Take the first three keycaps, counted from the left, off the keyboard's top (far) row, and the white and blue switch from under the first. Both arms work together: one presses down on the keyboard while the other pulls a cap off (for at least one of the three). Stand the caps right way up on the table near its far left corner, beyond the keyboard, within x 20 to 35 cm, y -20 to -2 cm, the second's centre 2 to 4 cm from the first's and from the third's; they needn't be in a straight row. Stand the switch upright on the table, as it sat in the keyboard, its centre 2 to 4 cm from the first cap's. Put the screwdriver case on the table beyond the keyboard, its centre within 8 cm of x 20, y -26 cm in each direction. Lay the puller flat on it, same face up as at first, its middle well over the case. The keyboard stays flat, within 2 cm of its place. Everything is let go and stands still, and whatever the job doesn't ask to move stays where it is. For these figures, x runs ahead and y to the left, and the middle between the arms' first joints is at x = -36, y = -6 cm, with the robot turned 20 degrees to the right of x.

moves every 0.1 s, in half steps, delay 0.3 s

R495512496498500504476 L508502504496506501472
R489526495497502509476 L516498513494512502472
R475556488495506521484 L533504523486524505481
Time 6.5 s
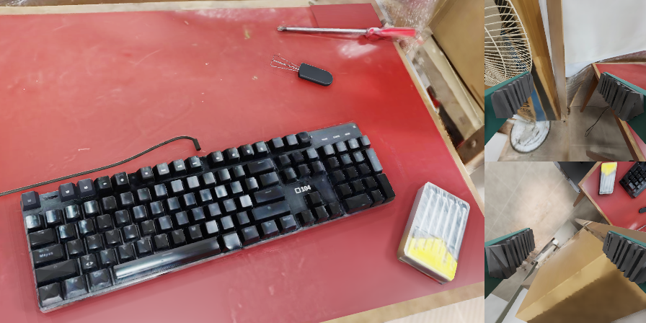C559 R652542314497600495417500556080e712499301 L407583279480540589598501522080e436558143

R465580481491508528495 L551508531479534508492
R454594476487510534500 L563508539474544508500
R445604473485512537500e498628413 L571510543469550507500e311494631
R436604471485516537500e490622412 L571512543467550508500e329484663
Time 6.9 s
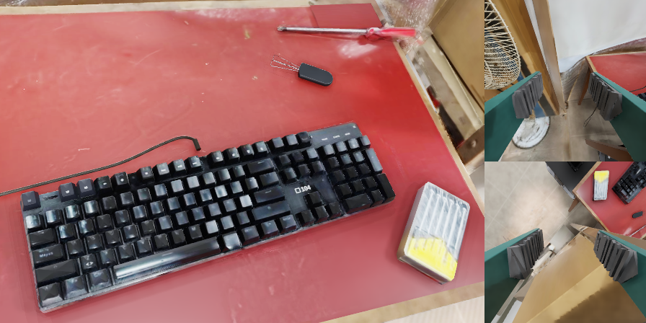C559 R647552312483598491419491558058e714511294 L414586282493551586600505506054e418558151

R427598473482518537500 L570510544468550510500
R425592472480520534500 L568506545471548508500
R422586472480522531500 L565504545473548507500
R415578472479522526500 L567506544470548506500
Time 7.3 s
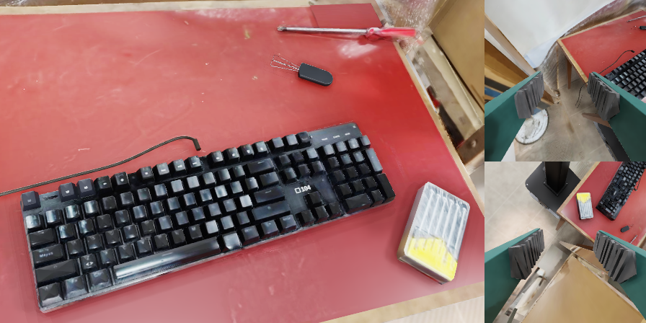C559 R633574305456588483429477567057e714533277 L431590290519571567595505468053e388557180

R407572472477522526500 L566504546469548507500
R401562474476524522500 L571504546469548507500
R398554476475526517500 L572504547470548506500
R391542481476528514500 L569508540469546505500
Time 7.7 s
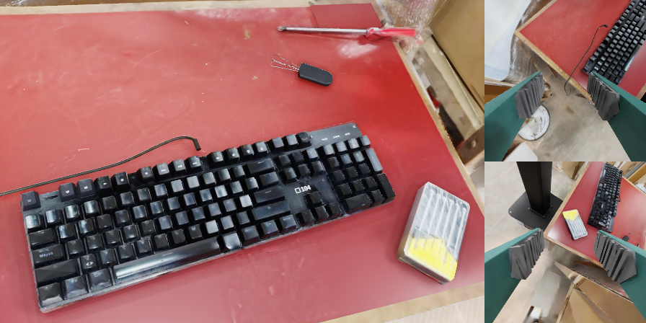C559 R617589300438576480444475579057e709545265 L444594297533585541579499439053e381553212

R387534481475528510500 L565504540472542505500
R383524482477528506500 L557512536475538506500
R380516486478530503500 L554520528476536504500
R381510490480528499500 L541542513485524503500
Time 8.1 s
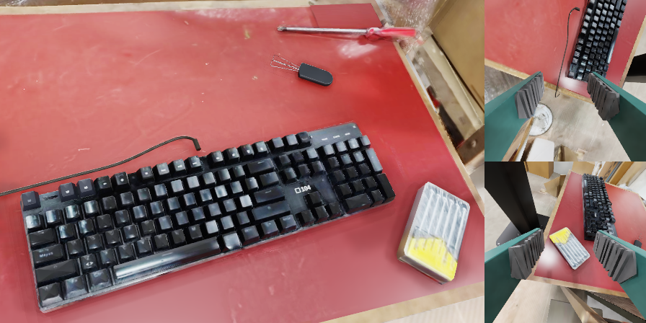C559 R591600295424563482467487593057e693561257 L460597305537593502549482415053e395546246

R381504493482526498500 L528564498491512501500
R383498496485526496500 L511554492496506501500
R384494498485526493500 L502532496
R380492503486526490500 L496514501
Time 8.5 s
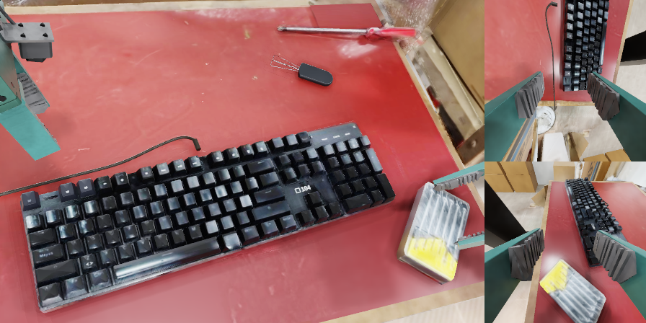C559 R566603293421560489488502599057e672571253 L470606307534592482532471410053e410542260

R381492505489524488500 L496502505
R383492511492520486500 L496498505
R387492513494518485500 L496498505
R384494520499516484500 L493498505
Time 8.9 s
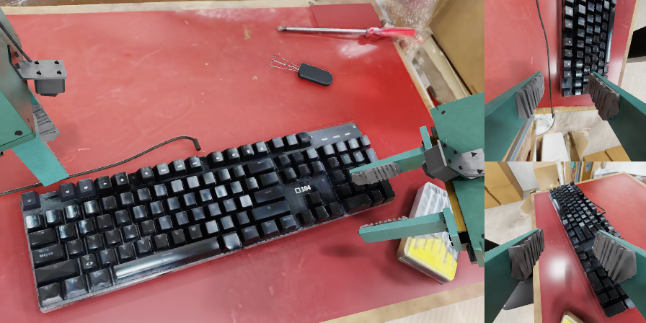C559 R541601294424565499509511599057e646575251 L471611306534592481532470410053e412544259

R384500520502514482500 L493498505
R389506526505510482500e397456548 L498498504
R394516530507504483500e415450567
R415524535511496485500
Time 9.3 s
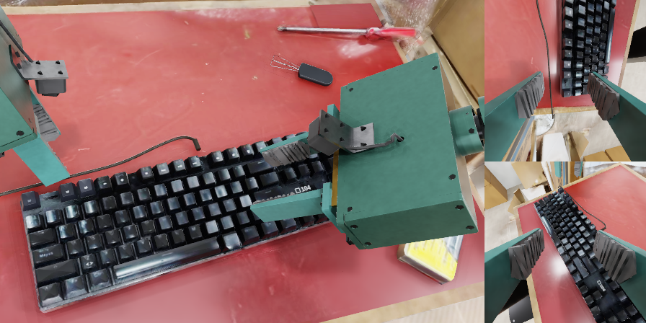C559 R516600298434575507523512597057e618571255 L471611306534592482532470410053e412544259

R430528532511492488500
R453520523507494493500
R474516511504496495500e493480546
R490510502e506490537
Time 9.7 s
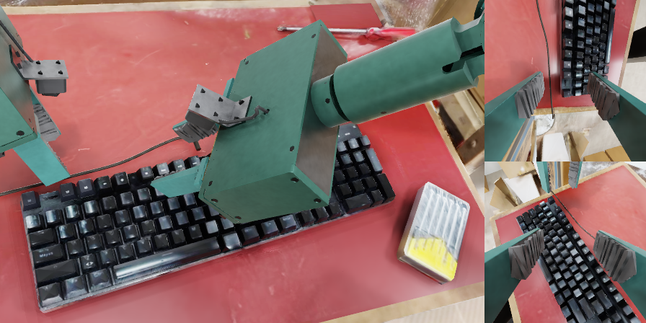C559 R497605305443581512523502597057e602562264 L471611306534592482532470410053e412544259

hold
R502504499
R502504499
R502504499
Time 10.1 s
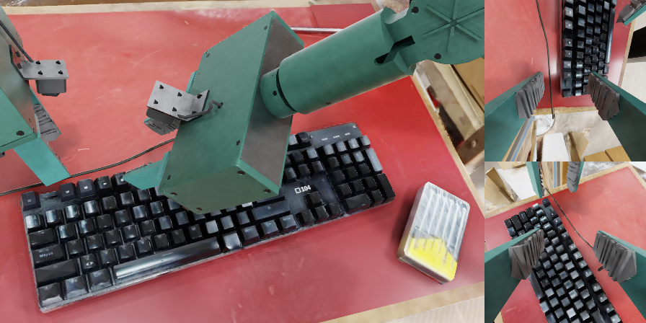C559 R493607307444582512521500598057e599558270 L471611306534592482532470410053e412544259

hold
R500512497500500500460 L501516494500500500472
R500522497500500500460 L502532489500500500472
R502528496500498500460 L502536486500500500481
R501532494500498500464e516502520 L504536488500500500492
R501534494500500500475e517502525 L503522493
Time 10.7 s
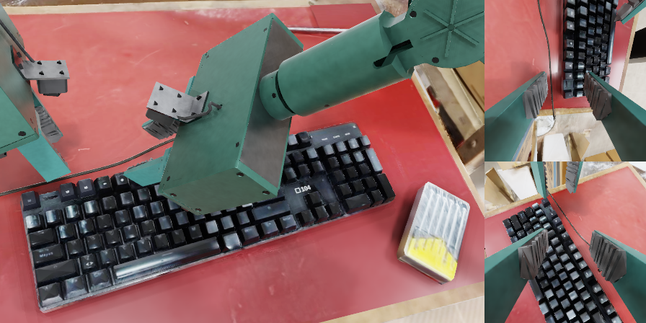C559 R493609307444582513522500598037e600558270 L471614306534592482532471410033e412545259

R502534496502498499486 L500504497
R503528498
R502524496
R500514497
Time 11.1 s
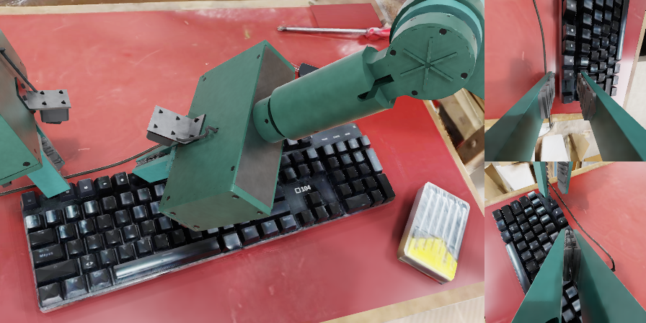C559 R493616306444582512521500598000e602559272 L471619304534592482532471410027e413548256

Re506498513
Re506498513
hold
hold
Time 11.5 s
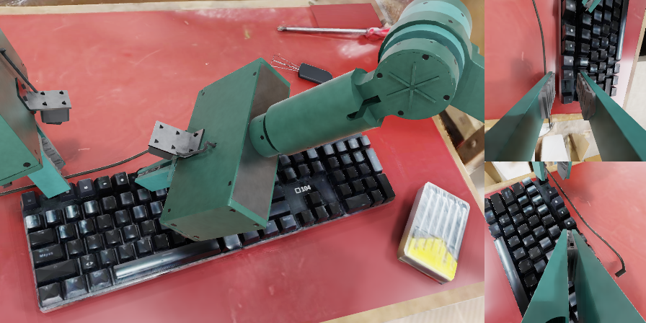C559 R494619305444582512520500598000e602559272 L471619304534592482532471410026e413548256

hold
R500502500 L502510496
R500504500 L507520493
R500506500 L505520494
R500508500 L503520493
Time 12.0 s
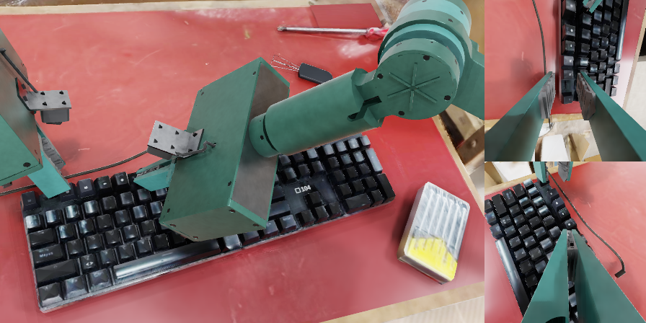C559 R494619305444582512520499598000e603559273 L471619304534592482532471410026e413548256

R500508500e508496519 L502512496
R502506499e509496520
hold
hold
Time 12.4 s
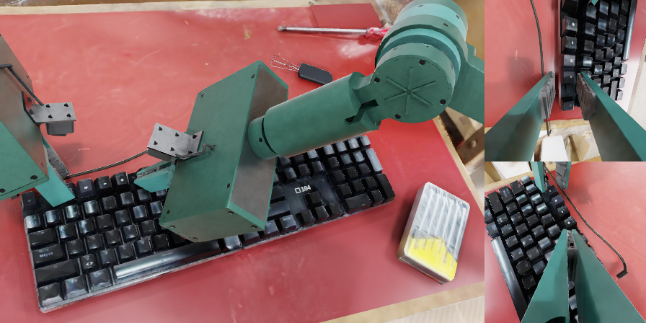C559 R494620305444582512520499598000e603559274 L472623303534592482532471410026e413549255

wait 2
R500504500500500500509 L500500500500500500495
R500508500 L499500498500500500495
R502506499 L500500497500500500495
R500500500500500500500 L500500500500500500495
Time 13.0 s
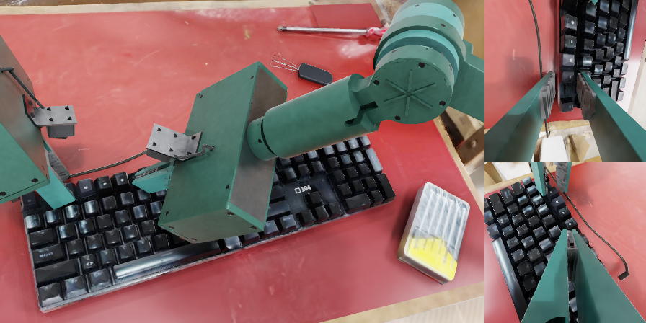C559 R493620305443581512520500598000e604558276 L472623302534592482532471410024e414549255

R500500500 L500500500500500500495
R504510499 L502500499500500500495
R503506500 L500500500500500500495
L500500500500500500495
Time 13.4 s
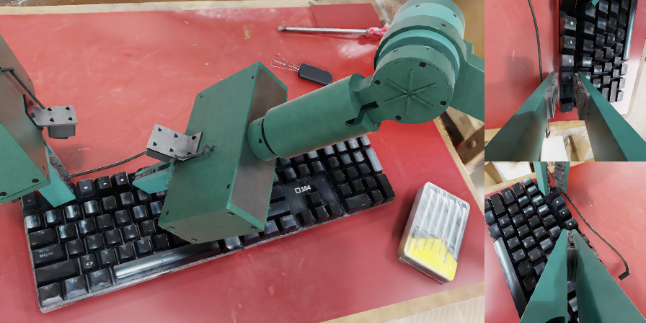C559 R493619305442581512520500598000e604558276 L472623302534592482532471410019e414549255

L500500500500500500495
R502502499500500497500 L498500501500500500509
R504504499499500496500
R504504499
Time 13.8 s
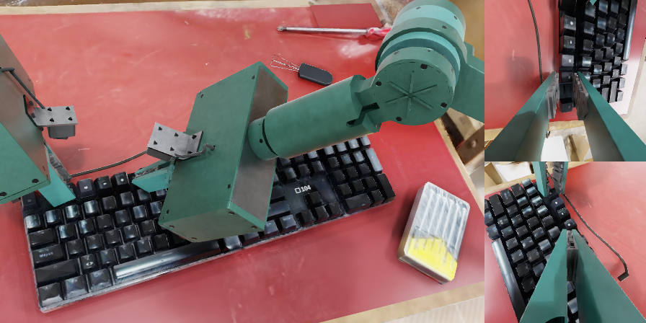C559 R493620305442581512520500598000e604558276 L472623302534592482532471410018e414549255

hold
hold
hold
L500500500504500502490
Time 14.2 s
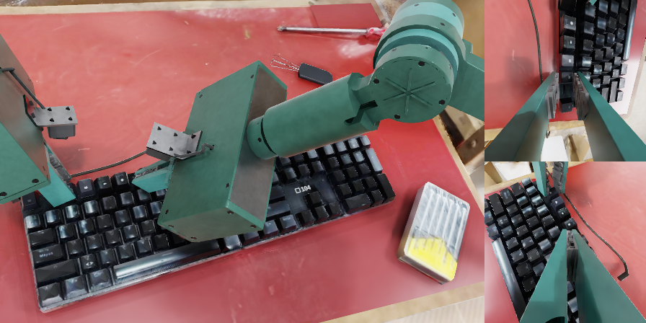C559 R493620305443581512520500598000e604558276 L472623302534592482532471410019e414549255

L500498500509500503490
L500498500517500507490
L500498500524500510490
L502496496527500508490
L500498497528500509490
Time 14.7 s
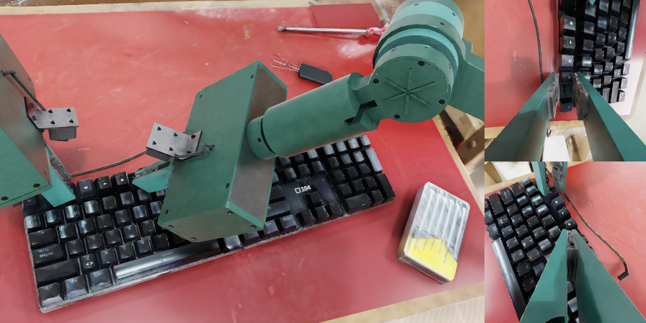C559 R493620305443582512520500598000e603558276 L472623302531594489532478408018e412551252

L499498498530500511490
L500494497532500512490
L499494498534500510490
L499496498534500510490
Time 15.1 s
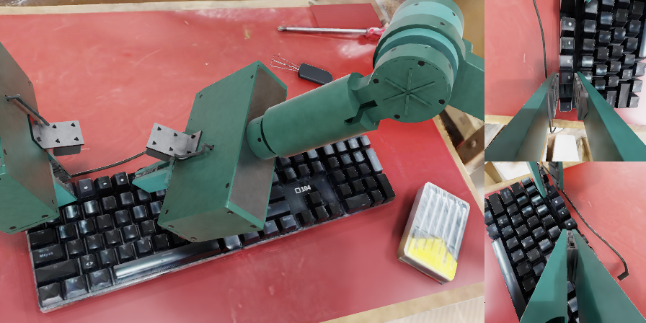C559 R493620305443582512520500598000e603558276 L472622302525597506533497406018e408555246

L500496497530500511490
L502496496526500509490
L502496496527500508490
L502498496528500509490
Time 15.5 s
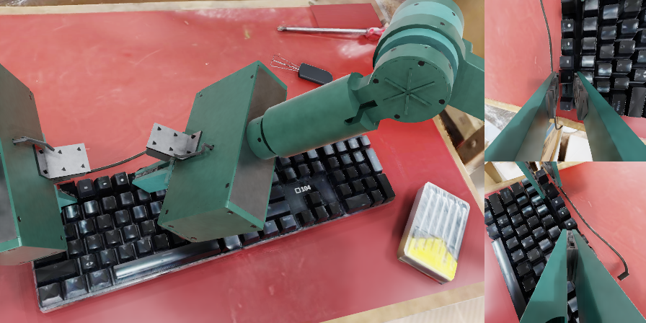C559 R493620305443582512520500598000e603558276 L472622302516593532532526409018e405560236

L502496496528500509490
L504496495527500508490
L504496495526500509490
L504494495526500509490
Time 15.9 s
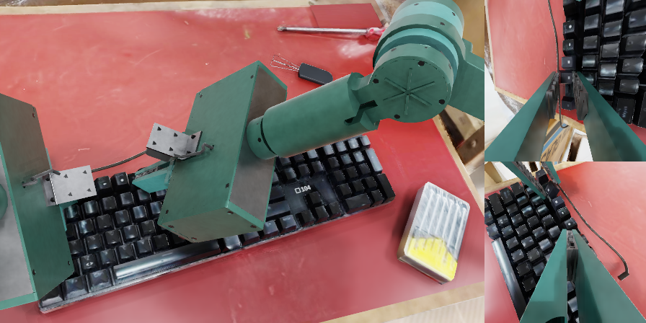C559 R493620305443582512520500598000e603558276 L473621302509586551529547416018e406564228

L504494495525500507490
L504494495523500506490
L504492495525500507490
L504492492528502509490
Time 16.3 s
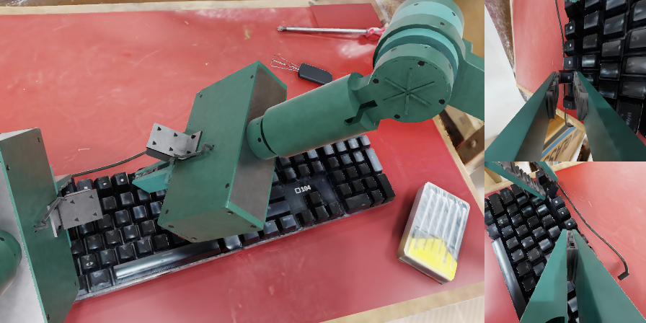C559 R493620305443582512520500598000e603558276 L473620301504575567526564427018e407567221

L504480495519502506490
L505470497508500501490
L503478498
L503492498
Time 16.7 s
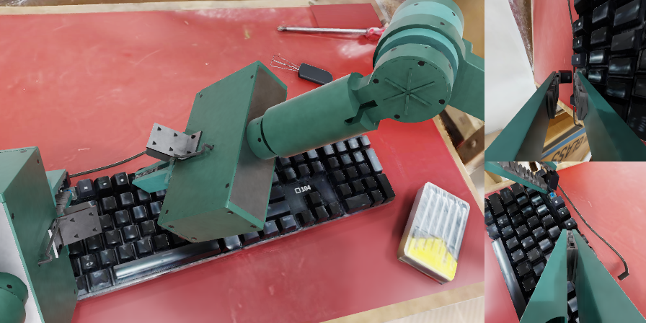C559 R493620305443582512520500598000e603558276 L472619301499562578520577439018e408568216

L502496499
L502498499
L503496498
L504496499
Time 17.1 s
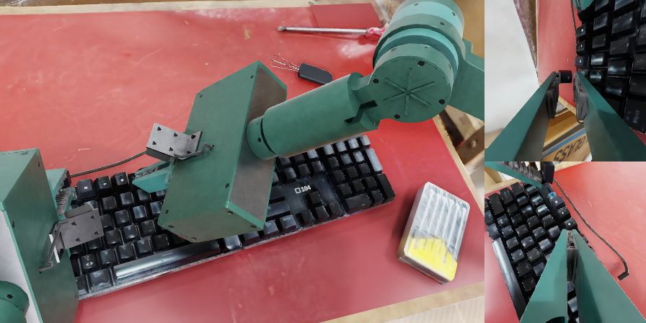C559 R493620305443582512520500598000e603558276 L472616301499561579521578441018e408569215

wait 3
L499500508494496495490
L495500518490490490490
L490502541480476478490
L486504561468466468490
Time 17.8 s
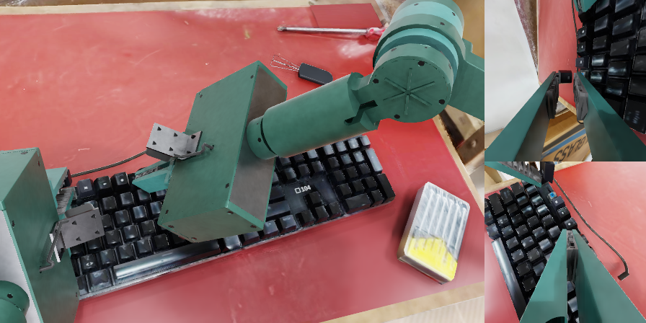C559 R493620305443582512520500598000e603558276 L472616301499563578523576439018e409569217

L485502574464458462490
L486500581460454457490
L485498584459454455490
L485498586460454457490
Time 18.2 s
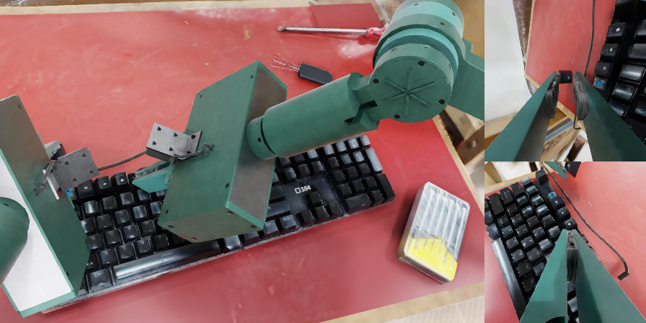C559 R493620305443582512520500598000e603558276 L469617311497575566548559435018e413568224

L486496585461454459490
L490496580461456459490
L491502567469462466494
L493512556473470472495
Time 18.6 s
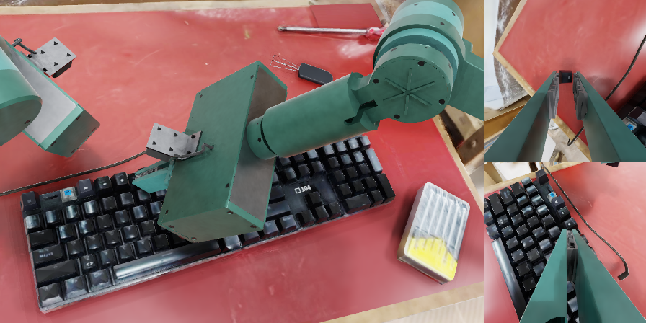C559 R493620305443582512520500598000e603558276 L465618331507593536585513450008e423560245

L500500500500500500500
L500500500500500500500
L499506513492494491500
L501496512
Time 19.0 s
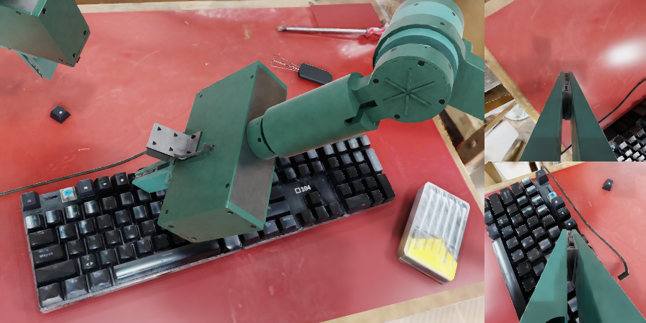C559 R493620305443582512520500598000e603558276 L463619341517596523594491466000e428550258

hold
hold
hold
L503494491502504503530
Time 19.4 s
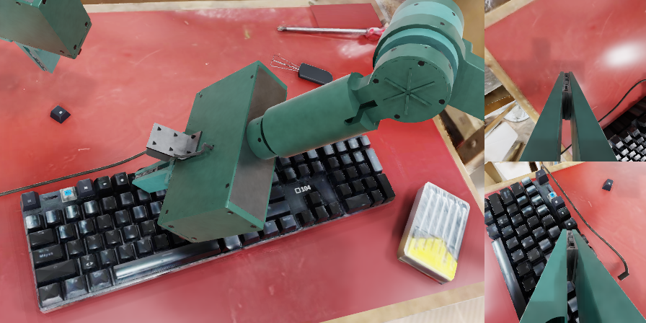C559 R493620305443582512520500598000e603558276 L463619342519596522594489468000e428550258

L508490480503510508530
L517490459504522512523
L523488442505532518511
L515508463504520512500
L505530489
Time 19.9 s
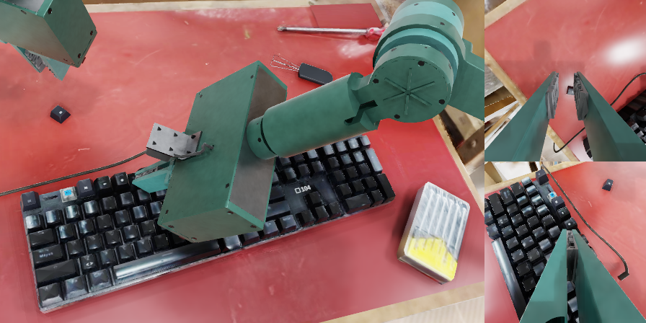C559 R493620305443582512520500598000e603558276 L465617338517596522592493461024e428552257

L502520499
hold
hold
hold
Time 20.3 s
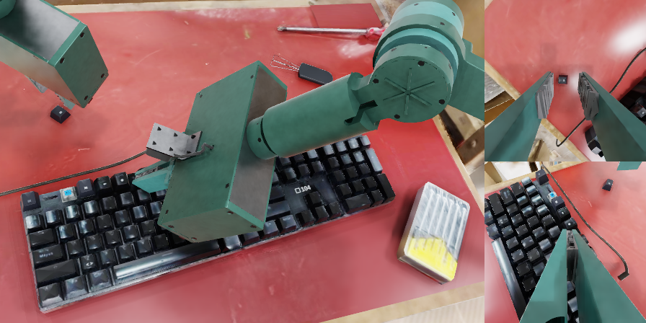C559 R493620305443582512520500598000e603558276 L467620331512597522587500451030e428555253

L497514502500506500500
L496528505500512500500
L498534504500510500500
L498536501
L500530500
